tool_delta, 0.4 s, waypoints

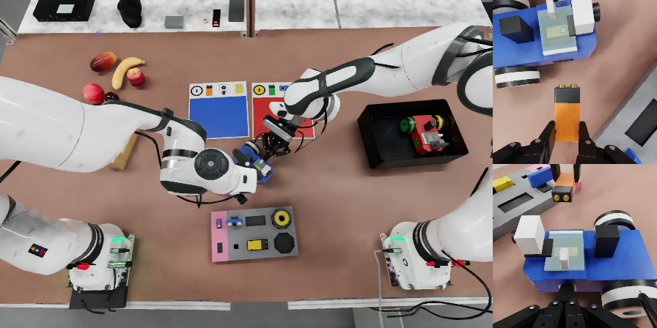R 62 893 363, -45 70 -54, -76 1 65, 1. L -55 841 223, 7 99 11, 65 3 -76, 29. Camera 936, -2 93 36, 100 2 0

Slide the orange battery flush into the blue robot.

R500500500500500500499 L512497556497495483471
